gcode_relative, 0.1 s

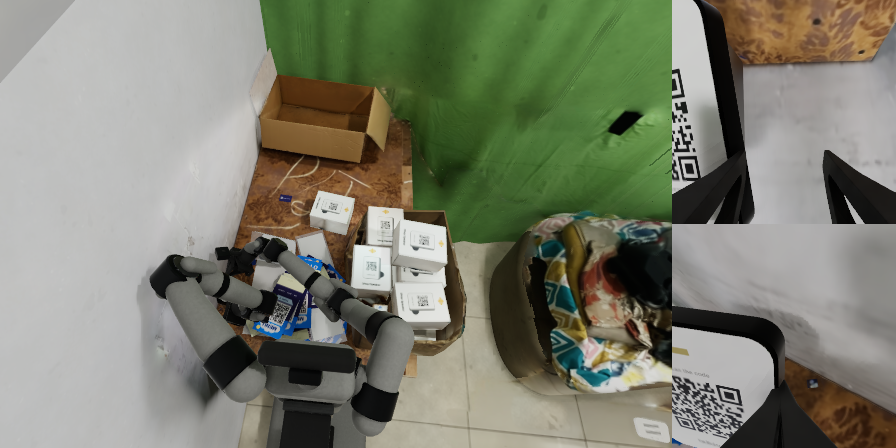R 327 348 137, -50 63 -59, 84 51 -18, 0. L 196 315 147, -1 64 -77, -100 2 3, 48. Camera -118 -45 1298, 51 2 -86, 8 -100 2

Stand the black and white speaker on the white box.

T1 G91 G1 X-0.1 Y-0.4 Z-1.4 A0.0 B0.1 C0.2 S0.0
T2 G91 G1 X0.2 Y0.0 Z0.4 A-0.2 B-0.1 C0.0 S49.0
